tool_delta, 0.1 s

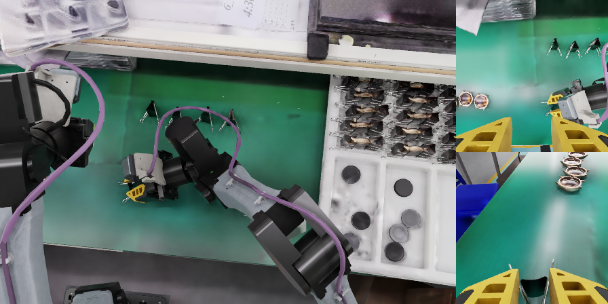R -194 992 205, -90 39 -19, -19 3 98, 18. L -241 737 241, 4 87 49, 99 1 -11, 25. Camera 1046, 0 96 27, 100 0 0

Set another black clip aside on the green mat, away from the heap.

R510505500500504494482 L500500500500500500501
